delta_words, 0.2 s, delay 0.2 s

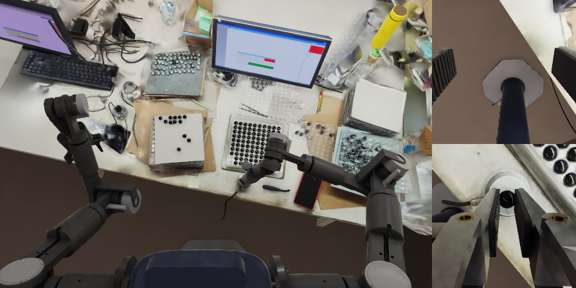R 105 1259 350, -14 98 16, 77 0 63, 13. L -458 1157 401, -1 100 -7, 75 6 66, 75. Camera 1356, -1 93 36, 100 1 0

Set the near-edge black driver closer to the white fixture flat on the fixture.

R down 4 tipaway 0 close 5 L right 0
